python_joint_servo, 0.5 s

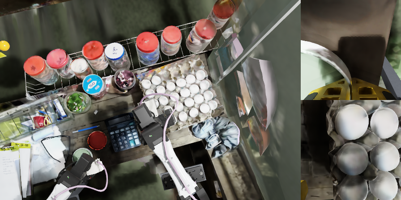R joints 18 93 85 -74 14 9, 314 -253 188, 19 -19 -96, 12 -97 21, 94. L joints -47 91 44 -42 0 37, 161 137 20, 1 -1 -100, -100 -9 -1, 1. Camera 350 -231 1235, 4 -1 -100, -24 -97 0
right.servo_j([0.308, 1.631, 1.487, -1.295, 0.239, 0.151])
right.gripper.move(0.094)
left.servo_j([-0.827, 1.585, 0.764, -0.740, 0.001, 0.652])
left.gripper.move(0.001)

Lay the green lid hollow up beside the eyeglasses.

right.servo_j([0.305, 1.635, 1.471, -1.275, 0.239, 0.150])
right.gripper.move(0.051)
left.servo_j([-0.796, 1.515, 0.816, -0.876, 0.009, 0.673])
left.gripper.move(0.030)
